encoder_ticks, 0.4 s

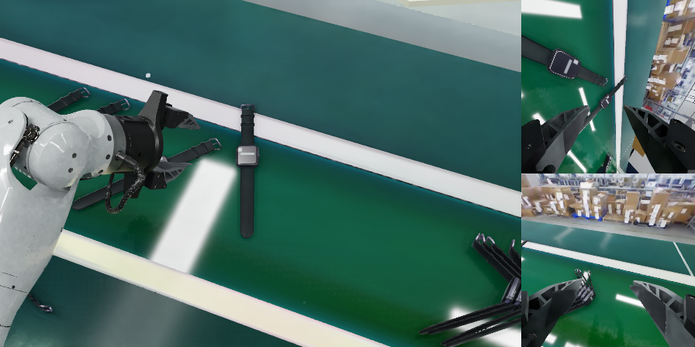R joints -91 -83 117 -119 -27 52 61, 466 -296 153, 80 22 -56, 26 -96 -1, 79. L joints 80 -61 -96 -93 -136 17 65, 519 287 80, 63 -34 -69, 72 -6 69, 53. Camera 96 15 784, 50 19 -85, 36 -93 0
1016,1098,3379,691,1745,2645,2747,79,2962,1355,951,993,505,2240,2787,53

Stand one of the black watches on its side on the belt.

1016,1098,3379,691,1745,2645,2747,79,2818,1321,1016,1097,508,2110,2919,53
